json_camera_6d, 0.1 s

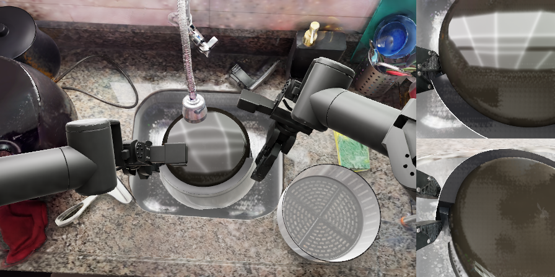R 122 79 1039, -34 70 63, 22 -59 77, 32. L -126 64 1053, 22 16 96, 1 99 -16, 0. Camera 999, 0 -31 -95
{"right": {"position": [0.122, 0.079, 1.039], "rotation": [-0.912, -0.407, -0.048, 0.223, -0.592, 0.775], "gripper": 0.032}, "left": {"position": [-0.126, 0.064, 1.053], "rotation": [0.975, -0.047, -0.218, 0.010, 0.986, -0.165], "gripper": 0.000}}

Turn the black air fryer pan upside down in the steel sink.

{"right": {"position": [0.095, 0.083, 1.041], "rotation": [-0.913, -0.398, -0.093, 0.176, -0.589, 0.789], "gripper": 0.027}, "left": {"position": [-0.102, 0.072, 1.057], "rotation": [0.966, -0.025, -0.259, -0.021, 0.985, -0.173], "gripper": 0.000}}
